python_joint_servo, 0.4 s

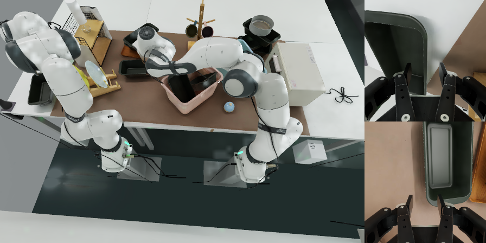R joints 40 39 22 -77 -28 129 -24, 450 251 121, 23 19 -95, 96 8 25, 46. L joints 17 24 24 -101 14 113 17, 380 885 89, -41 16 -90, 28 -91 -29, 49. Camera -272 -10 951, 41 3 -91, 8 -100 1
right.servo_j([0.700, 0.682, 0.383, -1.341, -0.483, 2.254, -0.416])
right.gripper.move(0.046)
left.servo_j([0.296, 0.417, 0.412, -1.767, 0.248, 1.968, 0.294])
left.gripper.move(0.049)

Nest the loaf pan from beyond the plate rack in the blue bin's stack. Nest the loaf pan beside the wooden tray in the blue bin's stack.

right.servo_j([0.728, 0.759, 0.371, -1.259, -0.518, 2.259, -0.446])
